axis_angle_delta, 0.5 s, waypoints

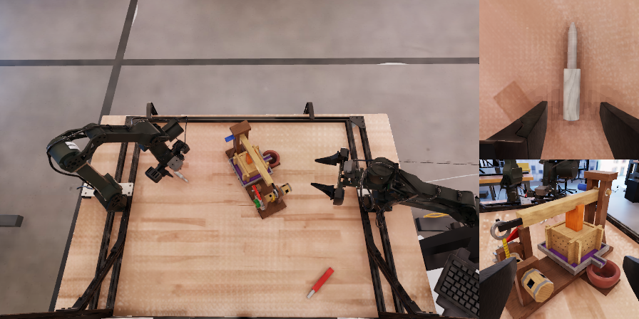R 60 -231 181, 25 95 -21, 97 -25 0, 78. L 135 266 20, -16 -20 -97, -78 62 0, 38. Camera -298 5 1043, 43 1 -90, 1 -100 -1

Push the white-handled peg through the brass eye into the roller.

right rotation: 0.15 0.08 0.98 0.1; gripper: 7.9
left position: 0.0 -0.1 -0.4; rotation: 0.69 0.72 -0.11 0.1; gripper: 0.0
